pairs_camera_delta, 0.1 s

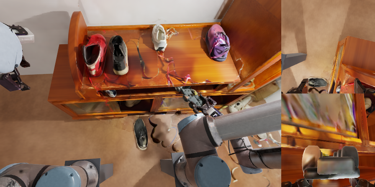R 352 36 920, -56 -65 52, -83 51 -25, 72. L -382 -55 486, -6 42 90, -28 -88 39, 87. Camera 1420, 2 -41 -91

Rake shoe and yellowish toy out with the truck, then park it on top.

R: position x=+14 y=-4 z=+1 rotation rx=+0.0 ry=+1.9 rz=+5.2 grip=-40 | L: position x=+0 y=+0 z=+0 rotation rx=-0.1 ry=+0.1 rz=+0.0 grip=+1
